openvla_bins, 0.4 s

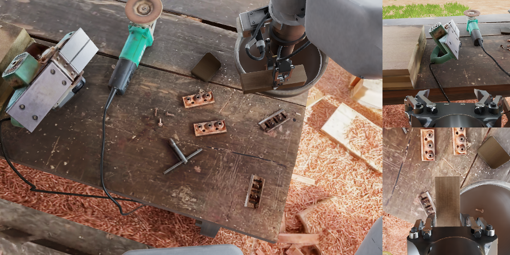R 198 -119 842, 8 38 92, -17 -91 39, 46. L -484 137 721, 27 -47 84, 94 32 -12, 88. Camera 861, 0 -40 -92

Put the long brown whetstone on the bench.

117 181 108 130 127 122 94 128 128 128 128 128 128 255
